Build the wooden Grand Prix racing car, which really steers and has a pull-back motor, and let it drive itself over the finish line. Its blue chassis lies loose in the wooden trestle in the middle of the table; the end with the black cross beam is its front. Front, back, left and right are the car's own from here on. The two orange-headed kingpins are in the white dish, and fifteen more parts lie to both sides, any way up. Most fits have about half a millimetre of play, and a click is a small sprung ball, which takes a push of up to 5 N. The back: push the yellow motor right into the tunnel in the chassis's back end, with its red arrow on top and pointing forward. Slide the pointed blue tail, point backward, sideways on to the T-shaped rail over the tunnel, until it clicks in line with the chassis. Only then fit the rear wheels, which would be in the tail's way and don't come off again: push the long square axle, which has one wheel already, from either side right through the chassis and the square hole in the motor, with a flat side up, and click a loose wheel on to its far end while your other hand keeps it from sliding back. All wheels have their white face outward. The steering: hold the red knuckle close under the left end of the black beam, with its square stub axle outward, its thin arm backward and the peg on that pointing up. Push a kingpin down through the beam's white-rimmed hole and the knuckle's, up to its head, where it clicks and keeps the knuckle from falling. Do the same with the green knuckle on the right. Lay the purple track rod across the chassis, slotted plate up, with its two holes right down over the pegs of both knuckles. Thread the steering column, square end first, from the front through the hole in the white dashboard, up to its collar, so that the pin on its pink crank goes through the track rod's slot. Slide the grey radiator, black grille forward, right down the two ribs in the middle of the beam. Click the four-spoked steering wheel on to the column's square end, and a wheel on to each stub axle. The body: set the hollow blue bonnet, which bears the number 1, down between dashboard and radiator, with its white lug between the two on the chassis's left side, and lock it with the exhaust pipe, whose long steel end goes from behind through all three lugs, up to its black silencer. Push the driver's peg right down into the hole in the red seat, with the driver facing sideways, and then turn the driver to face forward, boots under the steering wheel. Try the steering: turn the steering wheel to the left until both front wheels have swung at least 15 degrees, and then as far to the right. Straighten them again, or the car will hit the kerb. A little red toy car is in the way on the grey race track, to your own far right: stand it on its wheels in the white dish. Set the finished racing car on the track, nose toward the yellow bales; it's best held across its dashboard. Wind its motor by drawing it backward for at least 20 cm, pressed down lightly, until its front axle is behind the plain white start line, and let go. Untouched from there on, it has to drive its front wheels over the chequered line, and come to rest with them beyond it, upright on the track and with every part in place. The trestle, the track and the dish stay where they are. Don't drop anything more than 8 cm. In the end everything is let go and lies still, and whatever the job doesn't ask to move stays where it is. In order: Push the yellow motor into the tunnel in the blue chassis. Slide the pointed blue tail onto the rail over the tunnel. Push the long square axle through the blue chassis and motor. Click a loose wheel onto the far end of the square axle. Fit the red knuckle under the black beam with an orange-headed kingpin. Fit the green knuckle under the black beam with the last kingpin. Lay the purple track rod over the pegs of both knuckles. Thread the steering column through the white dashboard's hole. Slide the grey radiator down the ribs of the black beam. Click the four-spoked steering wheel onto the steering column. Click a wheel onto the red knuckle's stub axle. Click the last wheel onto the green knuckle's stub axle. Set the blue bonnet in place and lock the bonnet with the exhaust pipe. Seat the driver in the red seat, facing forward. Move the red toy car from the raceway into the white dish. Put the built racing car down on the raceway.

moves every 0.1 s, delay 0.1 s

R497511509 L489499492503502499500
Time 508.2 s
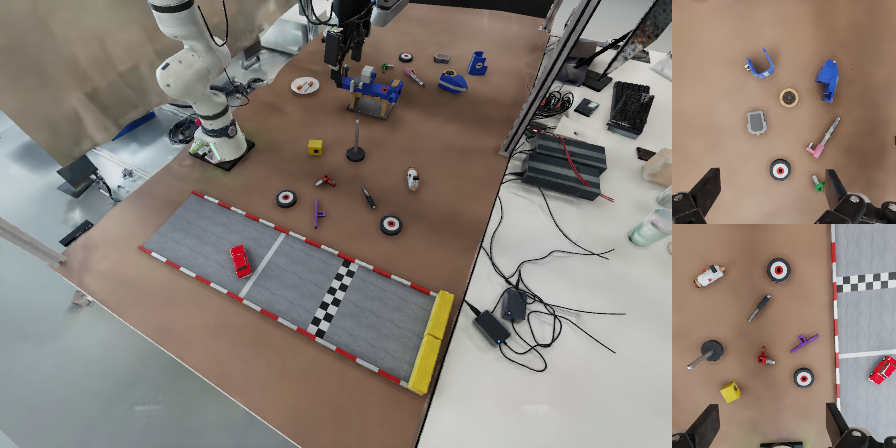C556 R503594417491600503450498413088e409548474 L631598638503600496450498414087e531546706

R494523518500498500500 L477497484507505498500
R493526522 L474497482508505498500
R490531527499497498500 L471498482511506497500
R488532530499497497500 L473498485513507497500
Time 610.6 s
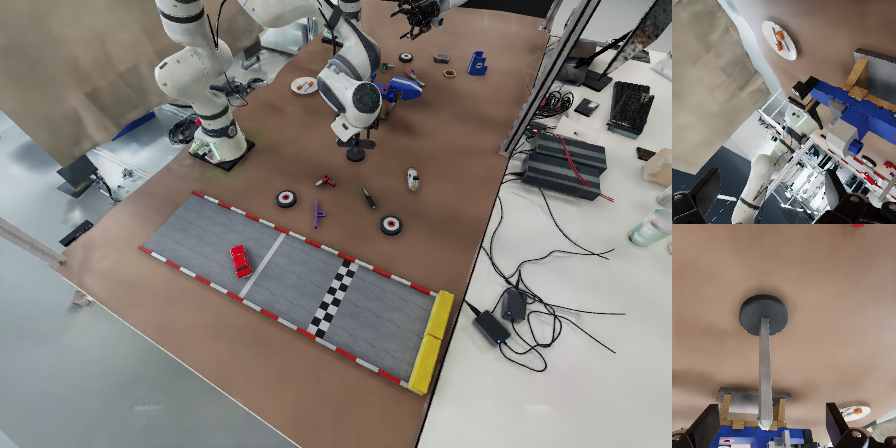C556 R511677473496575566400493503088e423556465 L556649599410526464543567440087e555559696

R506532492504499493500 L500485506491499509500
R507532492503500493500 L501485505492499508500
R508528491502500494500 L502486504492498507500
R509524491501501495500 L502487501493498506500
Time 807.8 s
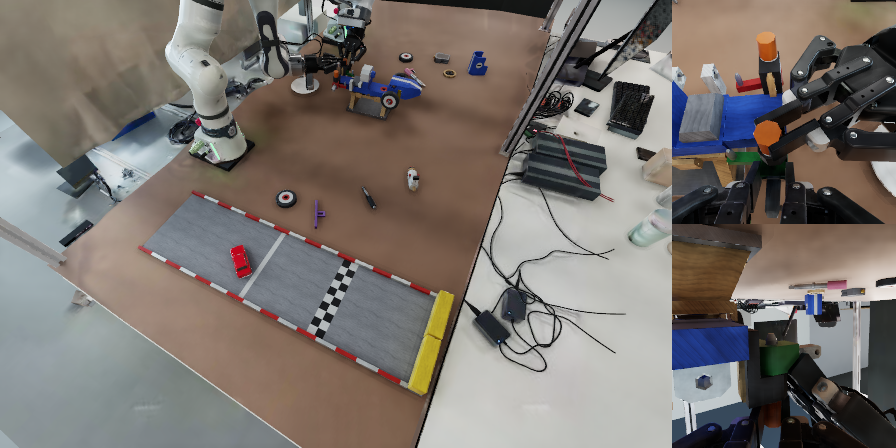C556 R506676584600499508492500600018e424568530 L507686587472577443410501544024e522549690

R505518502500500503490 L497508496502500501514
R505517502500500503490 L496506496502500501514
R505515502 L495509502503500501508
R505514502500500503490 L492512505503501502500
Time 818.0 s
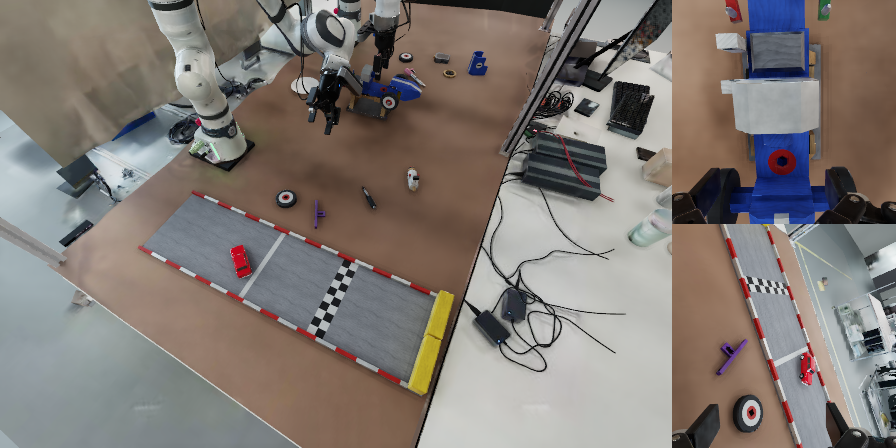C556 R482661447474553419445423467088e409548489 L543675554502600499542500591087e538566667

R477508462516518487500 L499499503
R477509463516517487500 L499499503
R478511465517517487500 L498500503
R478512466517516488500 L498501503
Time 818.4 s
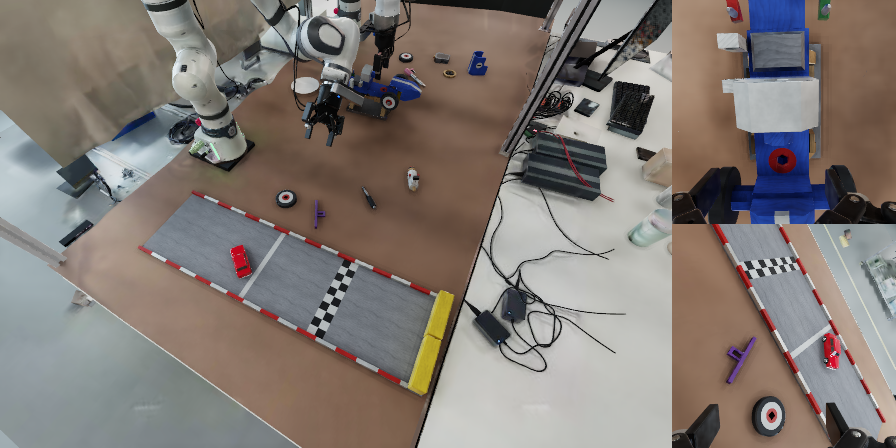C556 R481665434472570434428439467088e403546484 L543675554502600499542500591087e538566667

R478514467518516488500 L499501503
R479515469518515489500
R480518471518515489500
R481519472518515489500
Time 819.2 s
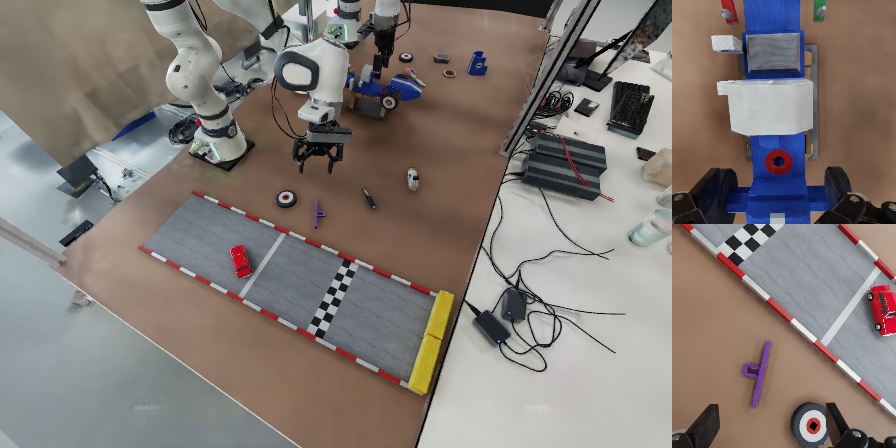C556 R479675412483594471405477479088e401546476 L543675555502600500542499591087e538565667

R488537477518514490500 L498500499
R490541478518514490500
R491533486514509494500
R493535490511507497500
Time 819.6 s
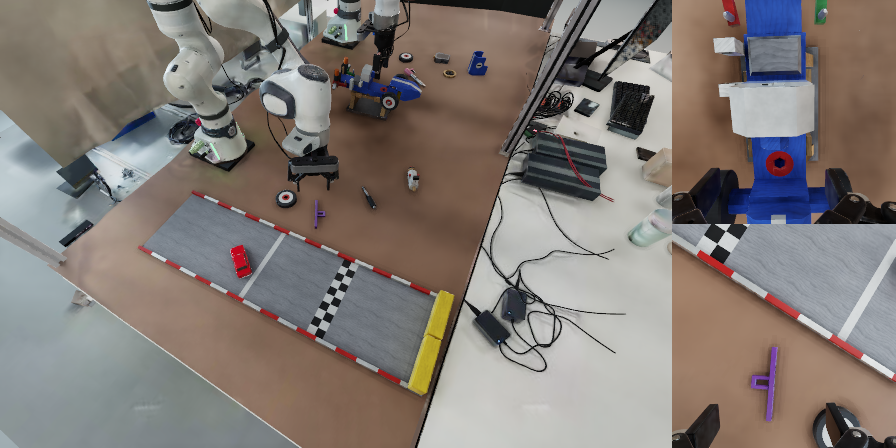C556 R478684403495599488401494491088e407548472 L543675555501600500542500591087e538565667

R495535496509505498500
R496535500509504498500
R495533501509503499500
R495527503508502500500
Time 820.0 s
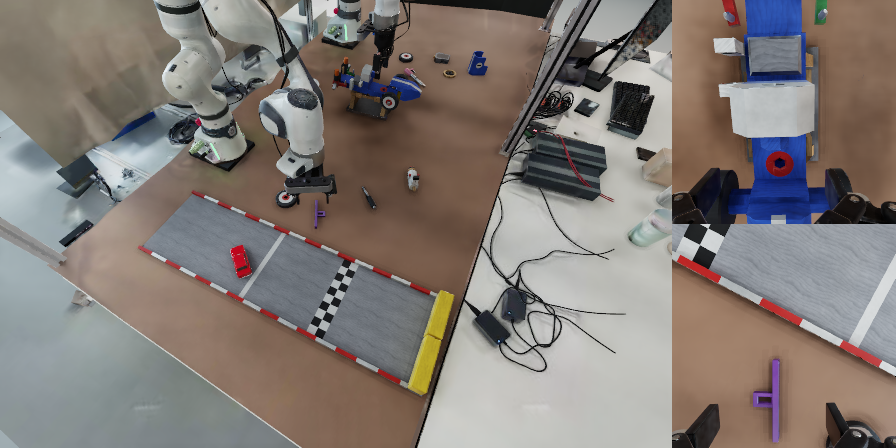C556 R477693399499600494400499496088e415551469 L543675555501600500542500591087e538565667

R496523506507501500500
R497519510506500501500
R497517512505500501500
R497516513505499501500
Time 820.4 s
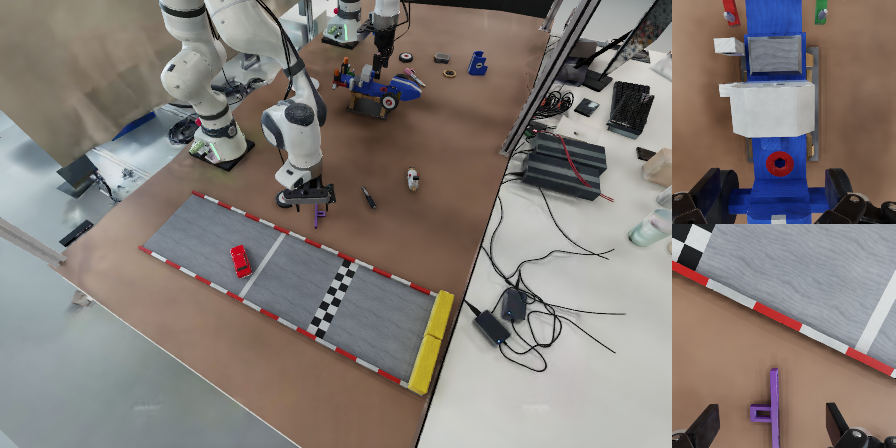C556 R477698397500600495400500498088e419554467 L543675555501600500542500591087e538565667

R497515513505499501500
R496515513505499501500
R496514513505499501500
R496511513505499502500
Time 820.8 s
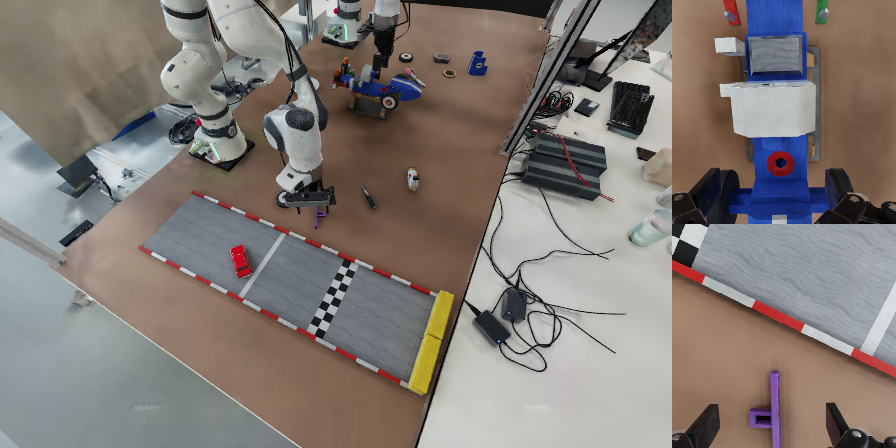C556 R477701397501600495400501498088e421555466 L543675554501600499542500591087e538565667

R496509513505499502500
R496506513505499502500
R496505513505499501500
R496505514505499501500
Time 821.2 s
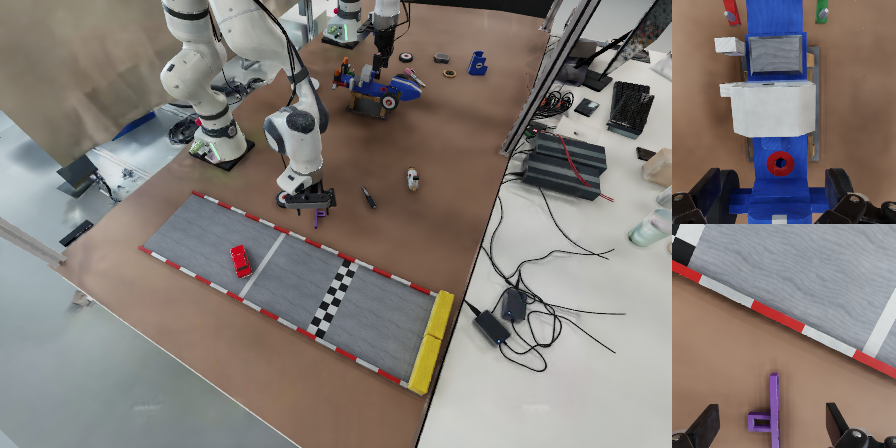C556 R477702397500600495400500498088e422556465 L543675554501600499542500591087e538565667

R496505514505499501500
R495504513505500502500
R494503511504500502500
R495501508503500501500
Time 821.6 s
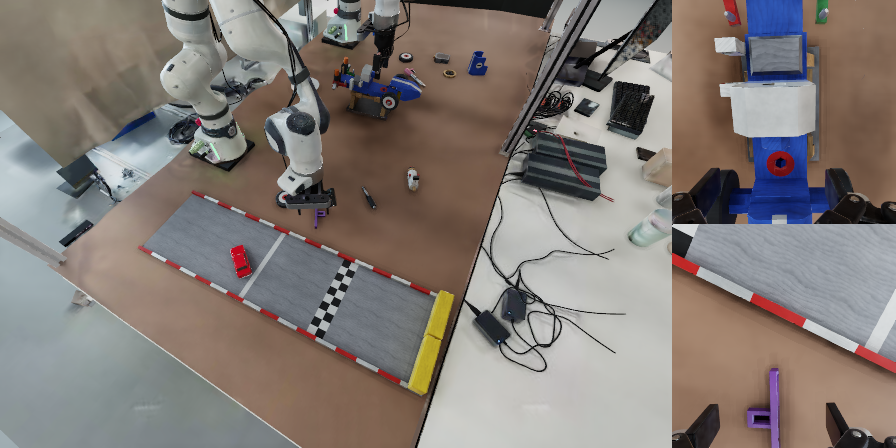C556 R477703399500600498400500498088e423556465 L543675554501600499542500591087e538565667

R497499505
R498498503
R499498502
R500498501
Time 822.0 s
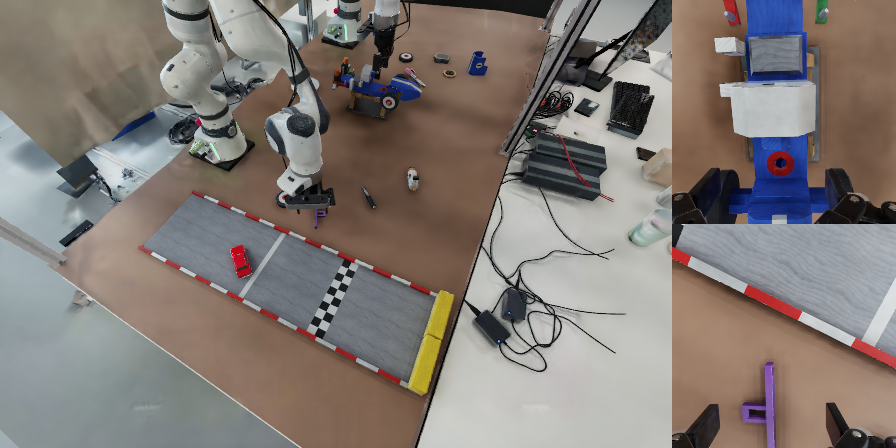C556 R476704400499600500400499498088e423556465 L543675554501600499542500591087e538565667

R500498501
R500497501
R500497501
R500498501
R499499501
hold
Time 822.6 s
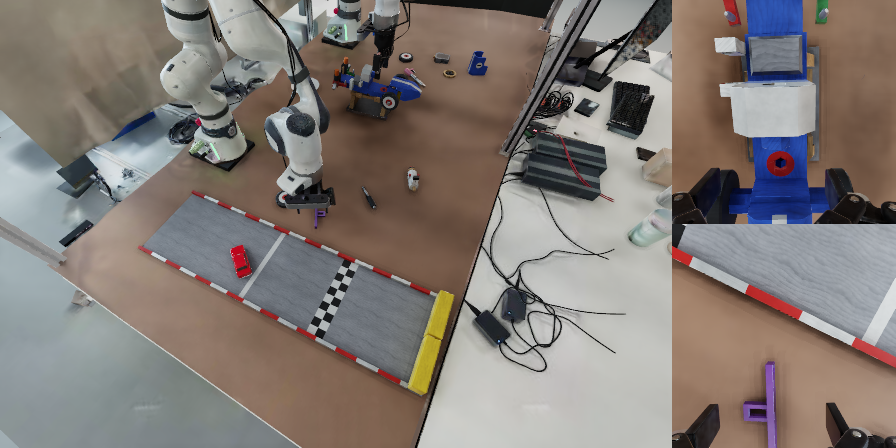C556 R477703400499600500400499498088e422556465 L543675554501600499542500591087e538565667

hold
hold
hold
hold
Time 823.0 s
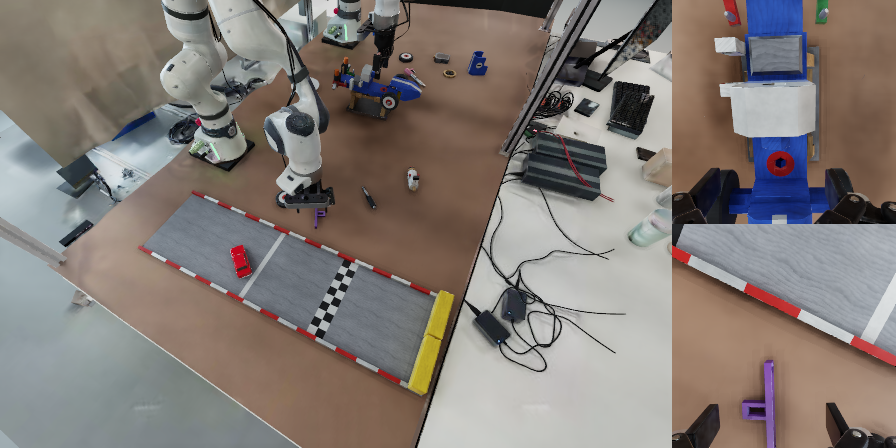C556 R476703400499600500400499498088e422555465 L543675555501600499542500591087e538566667

hold
L501509500501499501500
L502517500
L502525499502499502500
L502531498502499503500
L501535496502499504500
L501536495502499504500
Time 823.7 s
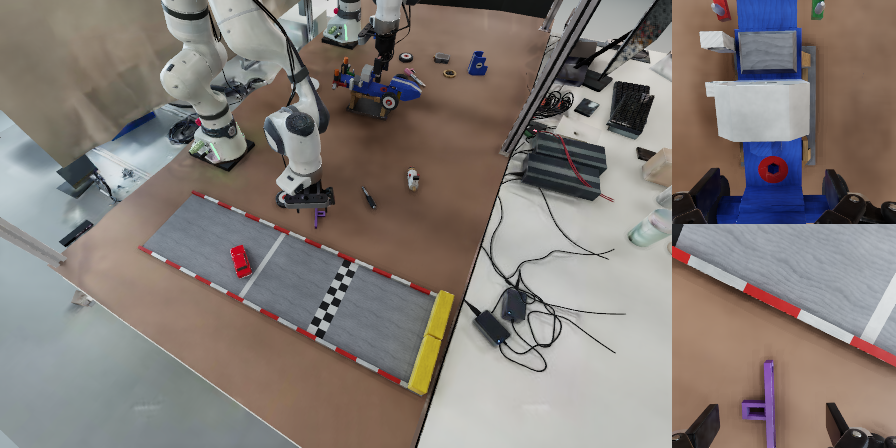C556 R476703400499600500400499498088e422555465 L544681556500600501540499591087e539567666

L499531494502499503500
L498525493
L498520491
L498517491
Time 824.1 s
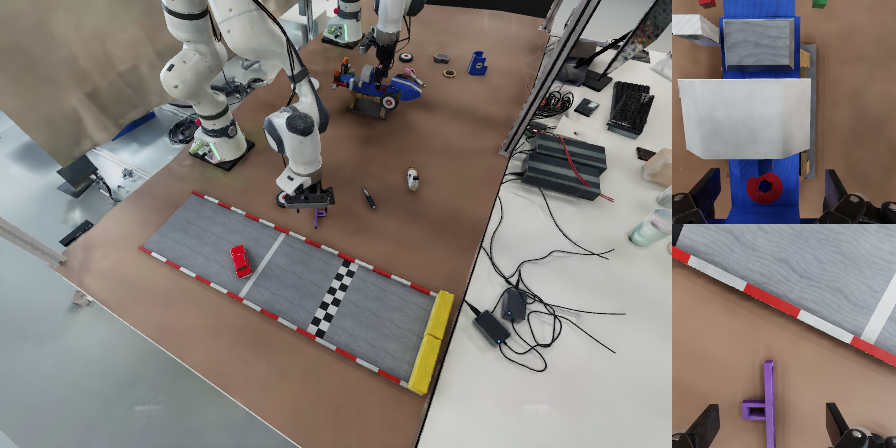C556 R476703400499600500400499498088e422555465 L544689557497600503540498592087e541570664

L498517491
L499518491
L499515491
L499512491
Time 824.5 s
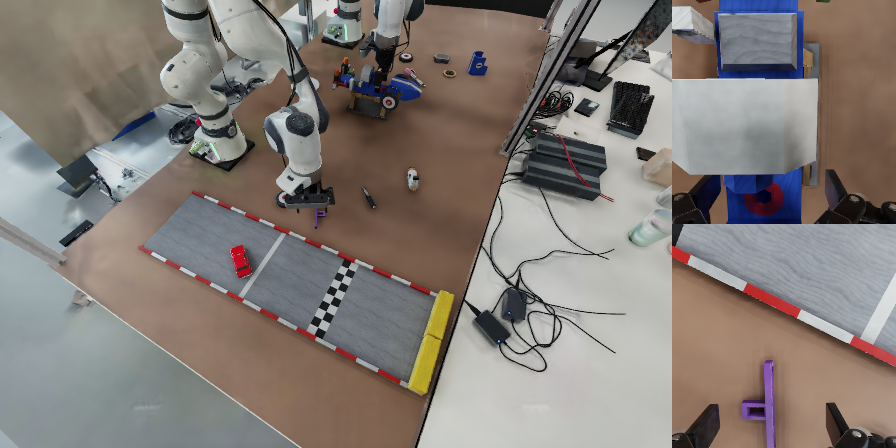C556 R476703400499600500400499498088e422555465 L544692557497600503539498592087e541572662

L500508491
L500506491
L500504492500501499460
L501503493500501499460
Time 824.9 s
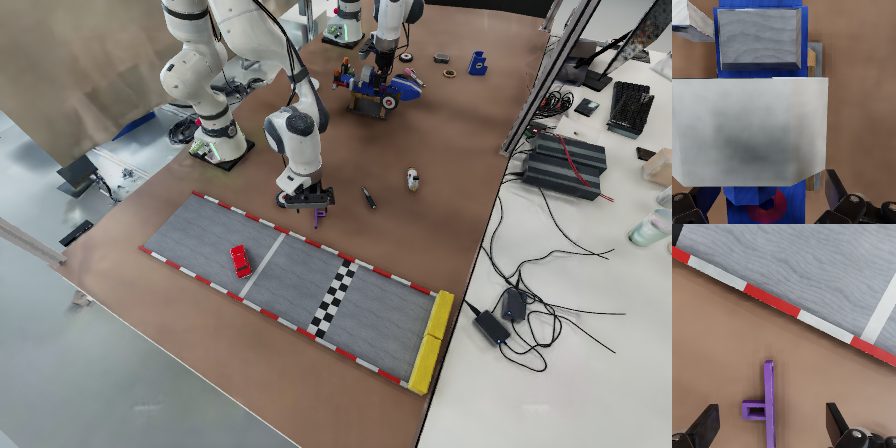C556 R476703400499600500400499498088e422555465 L543693556497600503540499592085e541573661

L502502496500501499460
L503501498500500499460
L502500499500500499460
L502500499500500499460
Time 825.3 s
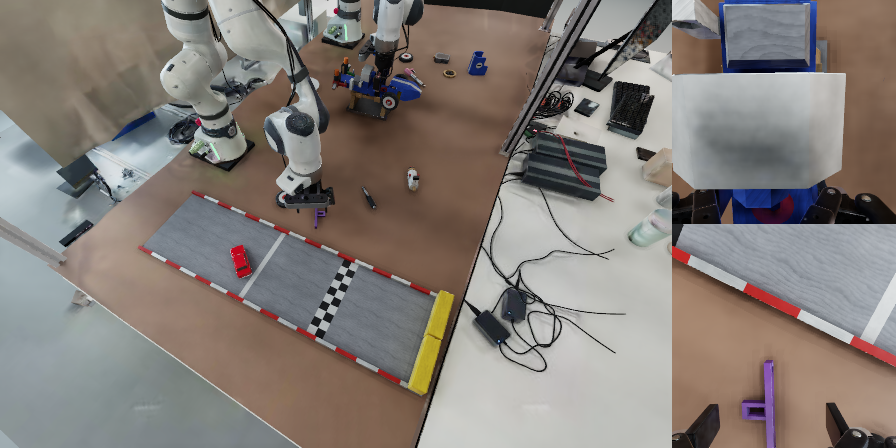C556 R476703400499600500400499498088e422555465 L543694555497600503540498592065e541574660

L502500499500500499460
L502500499
L502500499
L502500499
L502500499
L502500499
L502500499
L502500499
L502500499
L502496498
L503493497
L503489496499500499490
L503486495
L506486494497500498490
L509486494496500497490
L512486493495500496490
L515487492495500495490
L514487492495500495490
L511486494495500496490
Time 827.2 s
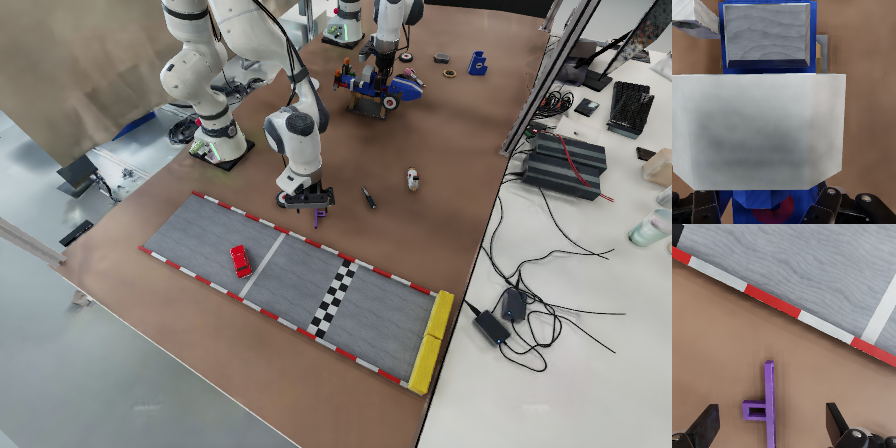C556 R476703400499600500400499498088e422555465 L545694554498600502540499592065e541574660

L508489495496500497490
L507492496496500498490e502495506
L505494497497500498490
L504497498497500499490
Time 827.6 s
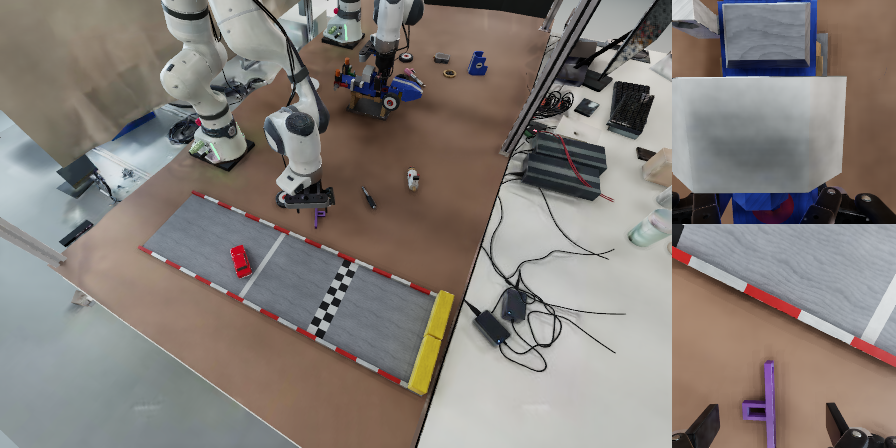C556 R476703400499600500400499498088e422555465 L545694554499600502540498591065e541574660

L503499499
L501502500498500500490
L501502500498500500518
L501502500498500500518
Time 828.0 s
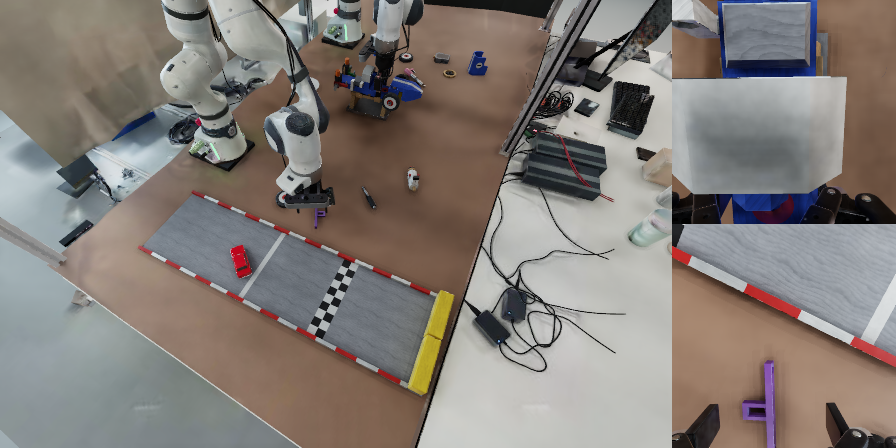C556 R476703400499600500400499498088e422555465 L545694554499600502540498591065e541574660

L501502500498500500518
L501502502499500500513
L500501504
L499499505
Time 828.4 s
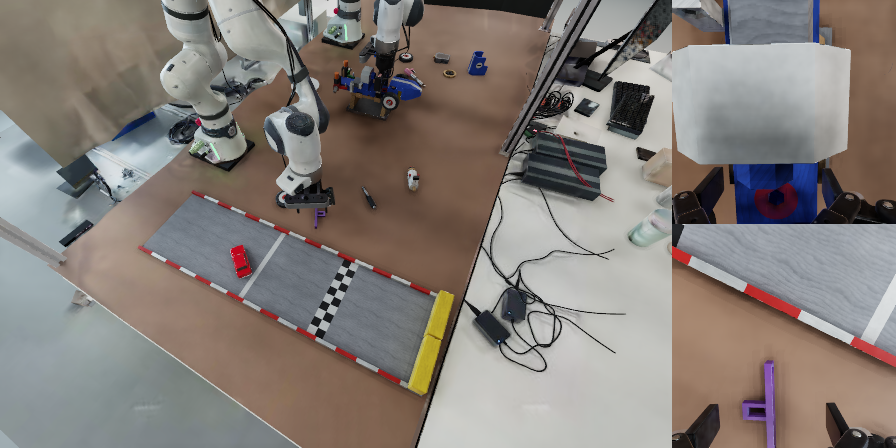C556 R476703400499600500400499498088e422555465 L545695553500600501540500591084e542574660

L498498504
L498498504
L499498503
L500498503
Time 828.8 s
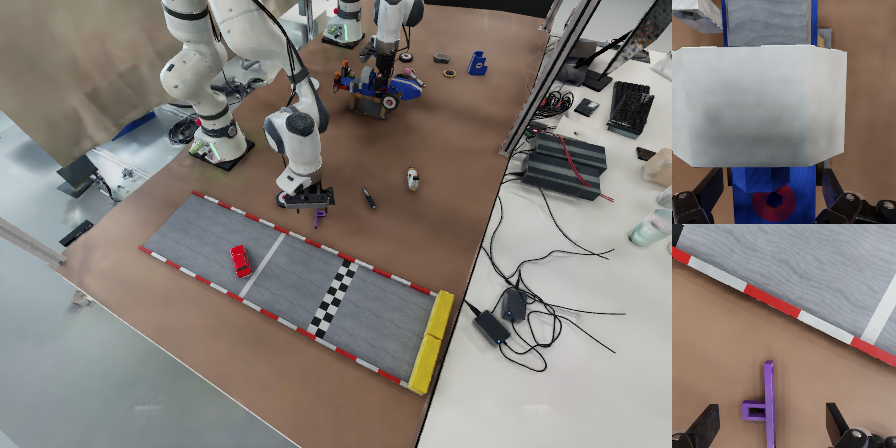C556 R476703400499600500400499498088e422555465 L545695554499600501540500591084e542574660

L500498503
L501497502
L501497502
L501497501
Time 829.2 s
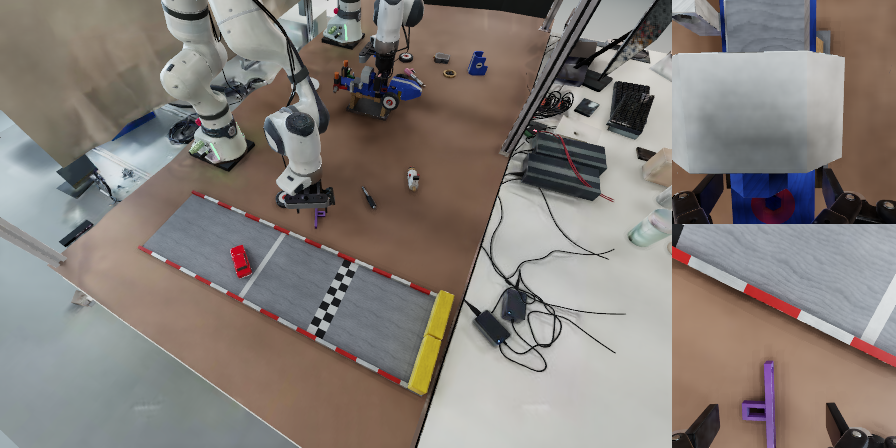C556 R476703400499600500400499498088e422555465 L545695554499600501540500591084e542574661

L501498501
hold
L500494501
L499488501
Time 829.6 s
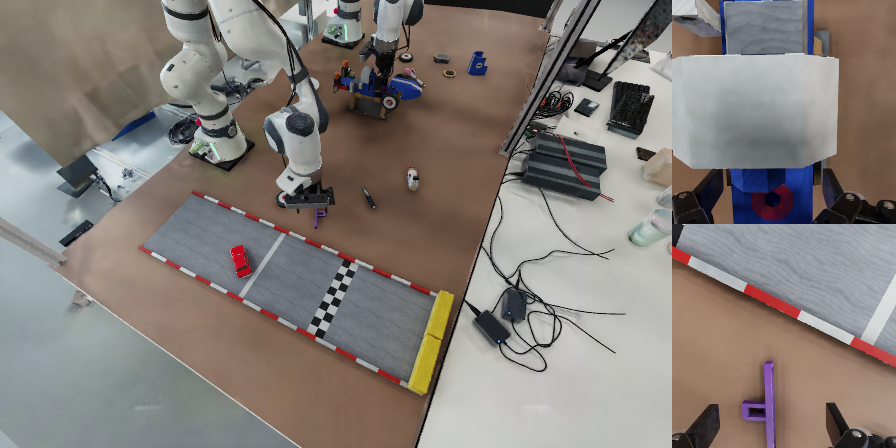C556 R476703400499600500400499498088e422555465 L545694554499600500541500591084e542573661

L499483501
L498479502
L497476504
L497473505
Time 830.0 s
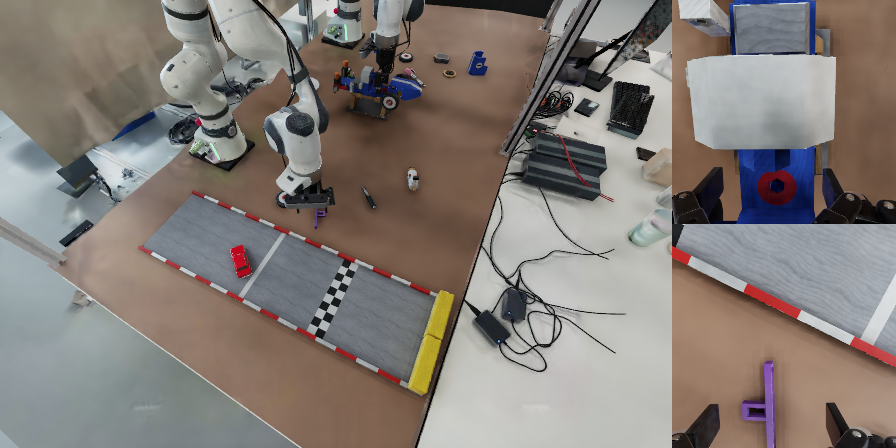C556 R476703400499600500400499498088e422555465 L545689553501600498541501591084e541571663

L496471506503499501500
L496470506503499502500
L495470505503499503500
L495470505503499503500
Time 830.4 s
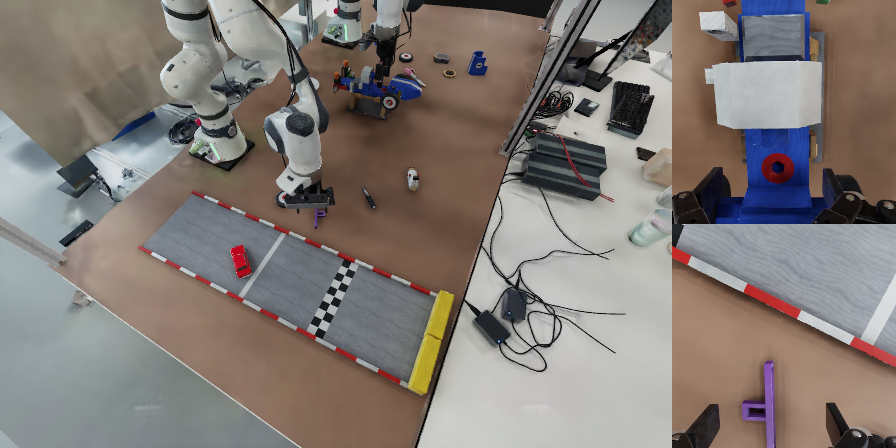C556 R476703400499600500400499498088e422555465 L546681554502600498540501591084e540568665

L495479504503500503500
L495487503503500503500
L494494502503500504500
L494498502503500504500
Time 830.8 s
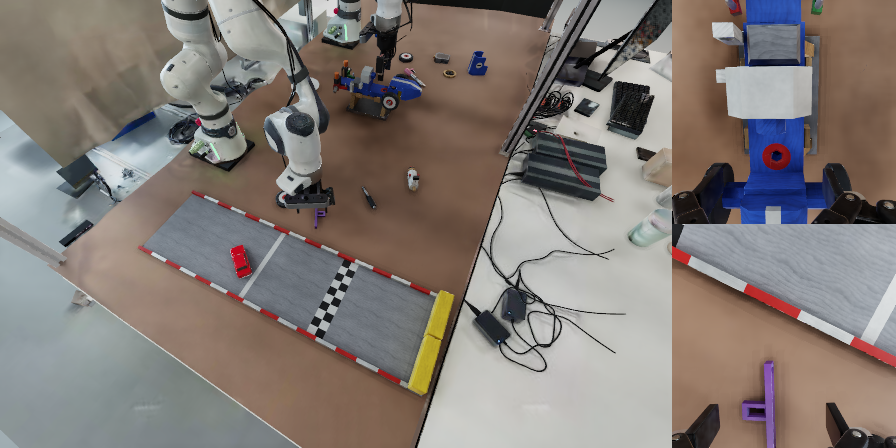C556 R476703400499600500400499498088e422555465 L546676554503600498540500592084e539566667

L494499501503500504500
L494499501503500504500
L495498499502501504500
L497498497501501503500
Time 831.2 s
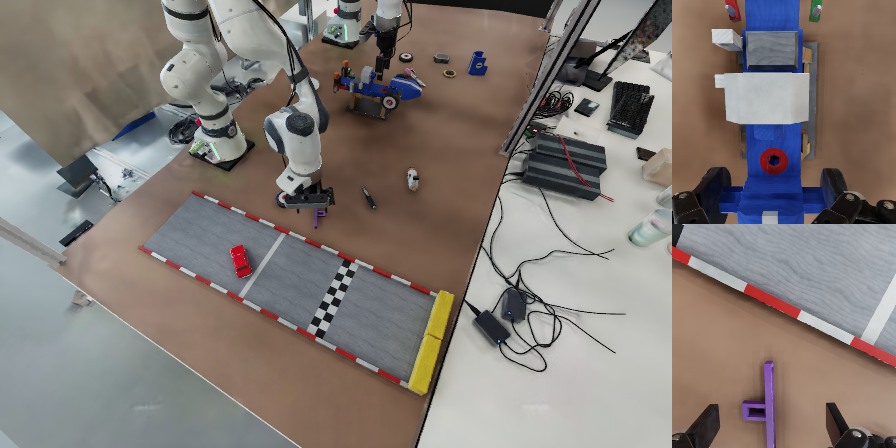C556 R476703400499600500400499498088e422555465 L545676555501600500539499592084e539566667

L499500496
L500501497
L500503497
L500503498
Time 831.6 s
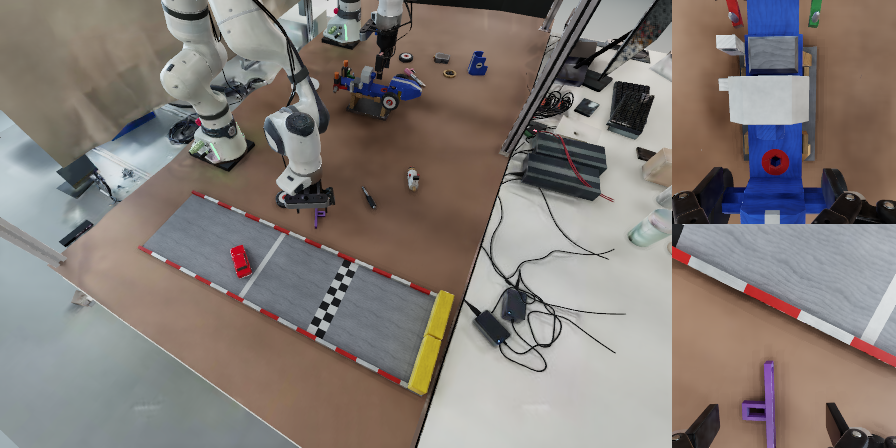C556 R476703400499600500400499498088e422555465 L545675555500600501540499592084e539566667

L500503498
hold
hold
hold
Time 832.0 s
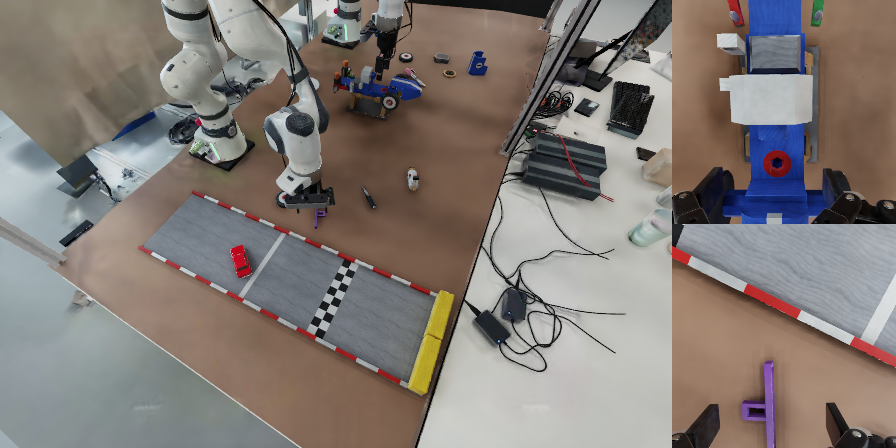C556 R476703400499600500400499498088e422555465 L544676554499600501540500592084e539567666

hold
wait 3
R503508500500500499460
R506516500501500497460
R506516500501500497460
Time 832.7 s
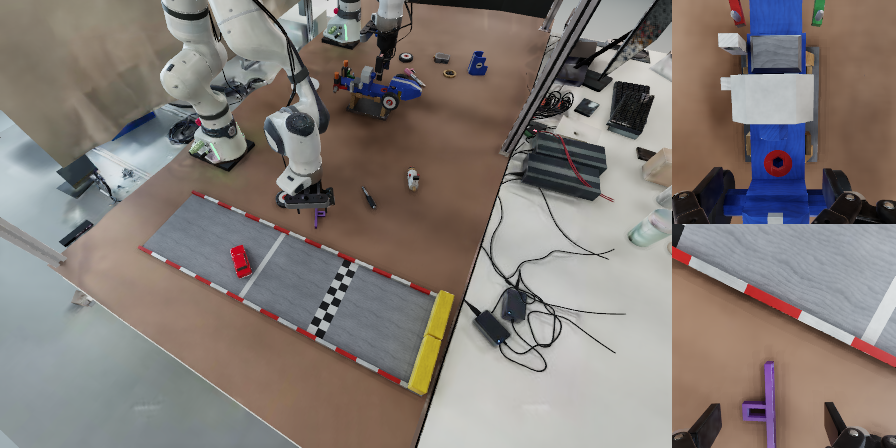C556 R477704400500600499400500497076e423556465 L544676554499600501540500592084e539567666

R505520499501501497466
R504520498501501498475
R505519498501501498484
R505516498501501499493
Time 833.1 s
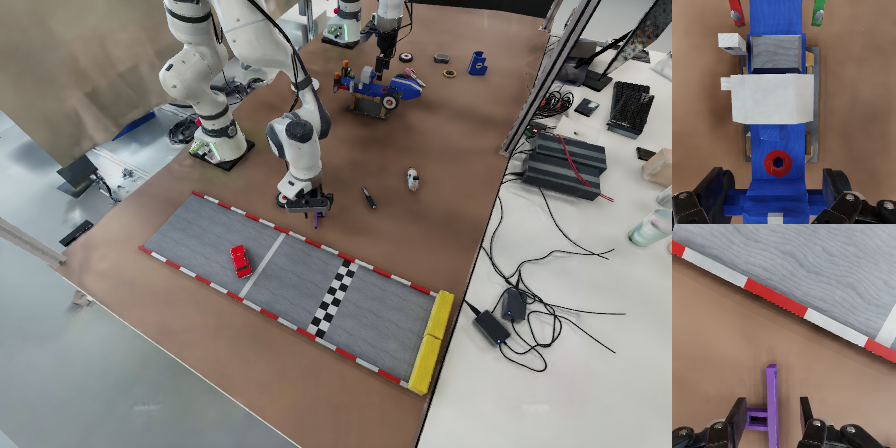C556 R477709401502600500400502497041e426558463 L544676554499600501540500592084e539567666

R504513498
R504512498
R504511498
R504510498
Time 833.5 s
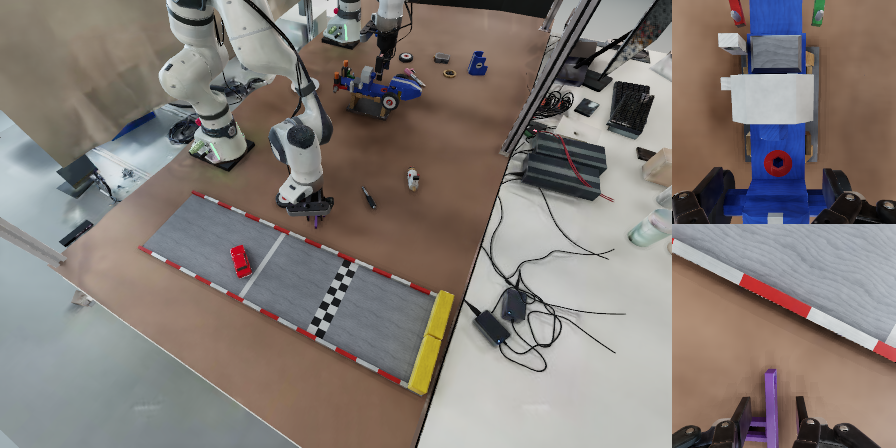C556 R478713401502600500400502497042e428560462 L544676554499600501540500592084e539567666

R504509498
R504510498
R503507499
R503505499
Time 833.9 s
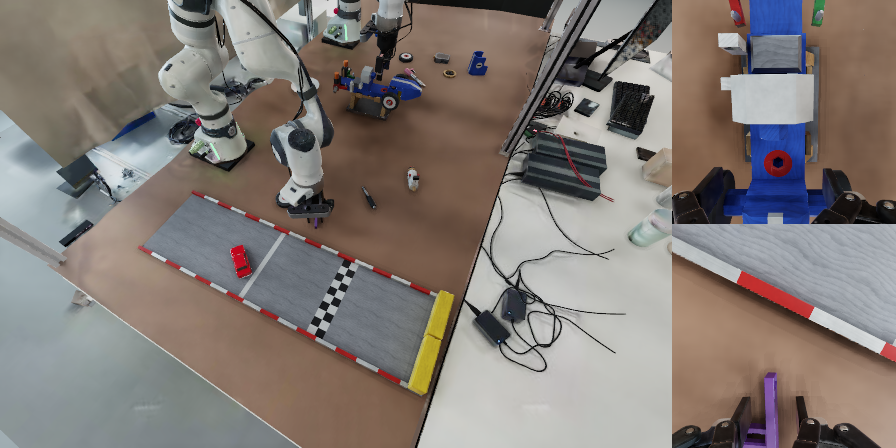C556 R478715401501600500400501497042e430561461 L544676554499600501540500592084e539567666

R503503499500501498482
R503501499500501498482
R503501499500501498484
R502501499501500499494
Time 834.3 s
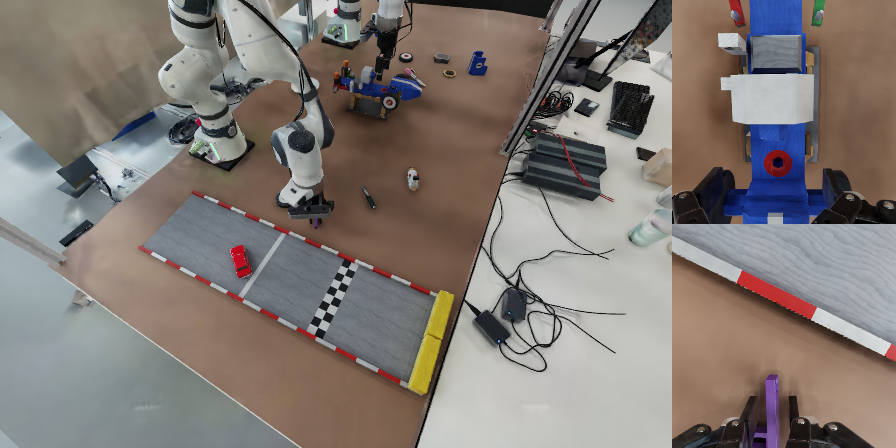C556 R478716400503600500400503498023e430562460 L544676554499600501540500592084e539567666

hold
hold
hold
hold
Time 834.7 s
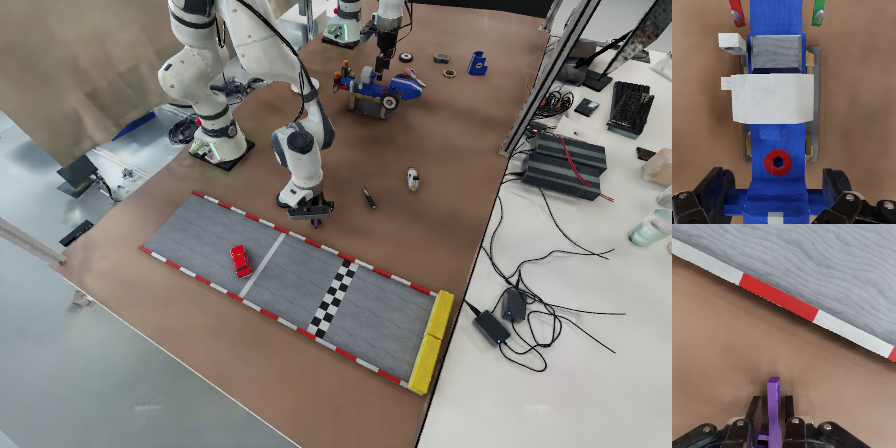C556 R479716400503600500400503498023e430562460 L544676554499600501540500592084e539567666

hold
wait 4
R499501501500500501476
R499501501500500501476
R499501502500500501479
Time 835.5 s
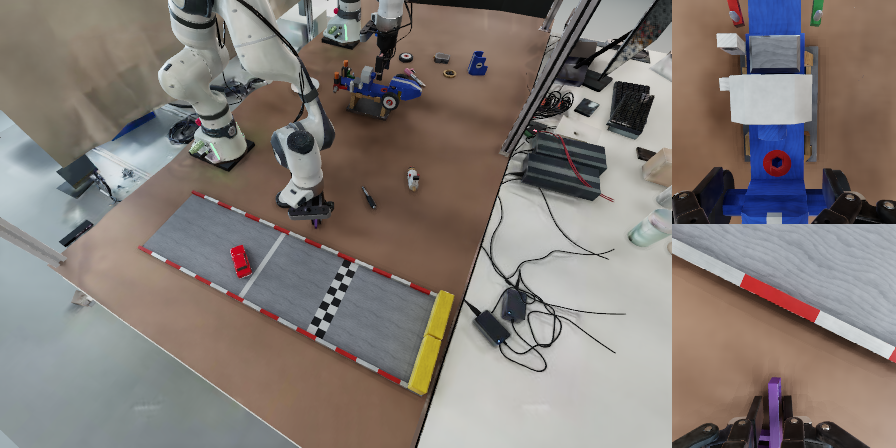C556 R479716400503600500400503498012e430562460 L545676555499600501540499592084e539567667

R498498502500500501488
R498498502500500500492
R498498502500500500492
R498498502500500500492
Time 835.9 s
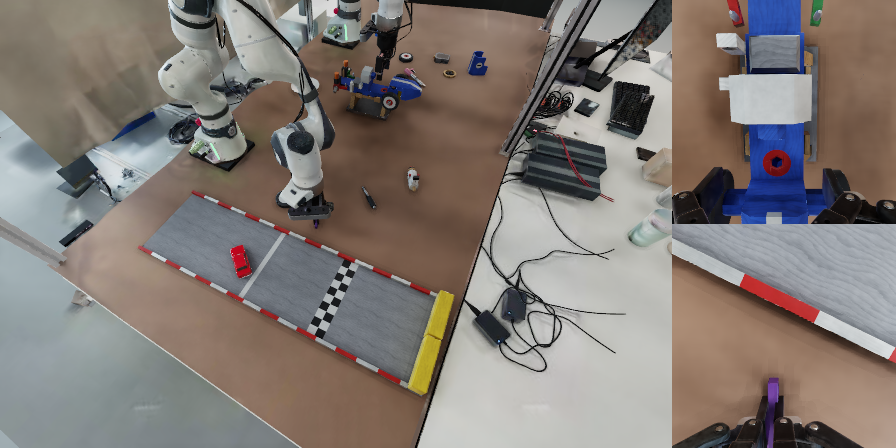C556 R479716400503600500400503498008e430562460 L545676555499600501540499592084e539567667

R498498502
R498498502
R498498502
R498498502
R498498502
R498498502
R498498502
R498498502
R498498502
R499498502
R499498501
R500498500
R501498500
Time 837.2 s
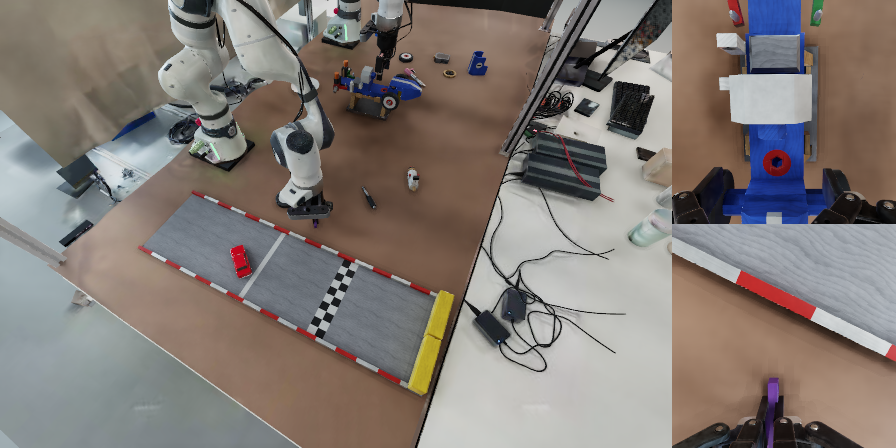C556 R478716400503600500400503498008e430562460 L545676555499600501540500592084e539567667

R501498499
R501498499
hold
hold
hold
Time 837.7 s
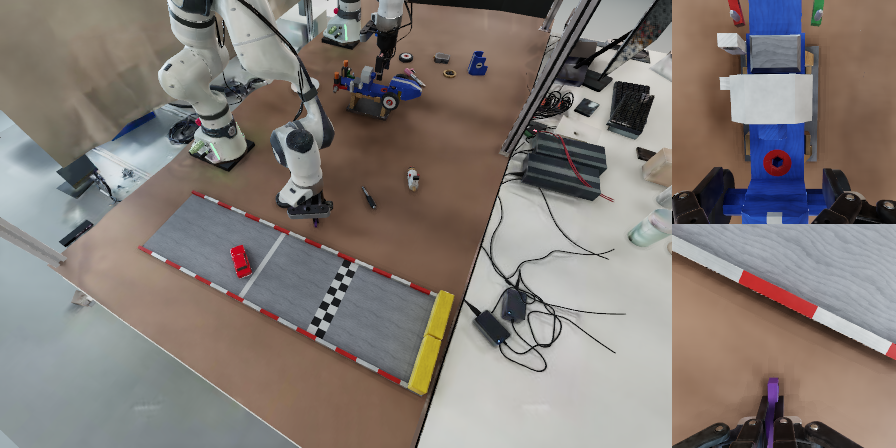C556 R478715400504600500400504498008e429561461 L545676554499600501540500592084e539566667

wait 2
R501483502 L497484500499502499500
R502466504501499501492 L495467499498503497500
R507453522504494500492 L486448498495508494500
R512446539508489499492 L478436499492512491500
R513452546509487499492 L473438502492515489500
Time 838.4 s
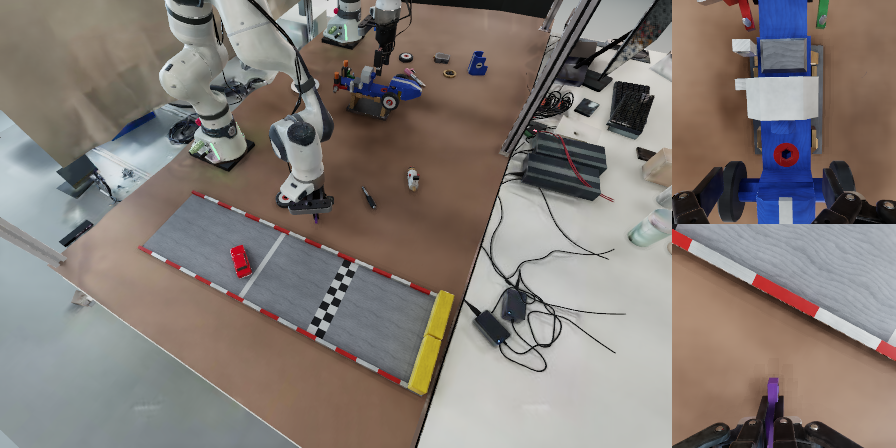C556 R480706404502600503400503492008e424557464 L542665552503600495544503590084e536563670

R511462546509486499492 L472445505492515489500
R509471541509485499492 L473454505492514490500
R509478538509484499492 L474460503492514491500
R510481536509484498492 L474463501492514492500
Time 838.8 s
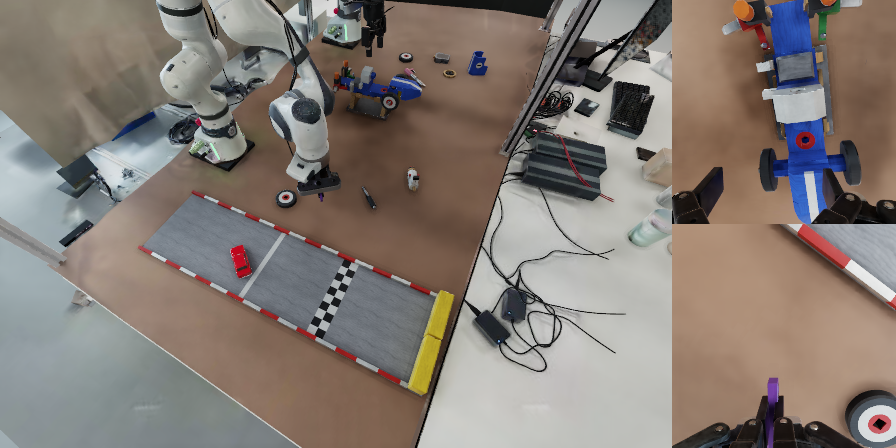C556 R483695417502599513403505478008e416552469 L532649551512598485555506583084e528556678

R511481535509484498492 L474464499492514492500
R514481536509484497492 L472464497492514492500
R516481536510484497492 L470464496491515492500
R518481535510485496492 L469464495491515493500
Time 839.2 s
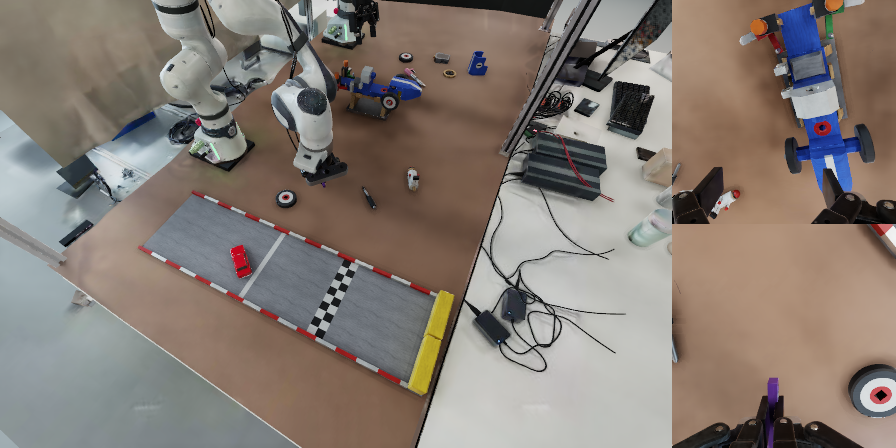C556 R484690428499598522408508463008e412550471 L524638550517595474565509575084e522552684

R519481535510485496492 L468466494491515493500
R520481534510485496492 L467467493492515493500
R520481534510485496492 L467468491492514493500
R521480536511484496492 L468481484492514493500
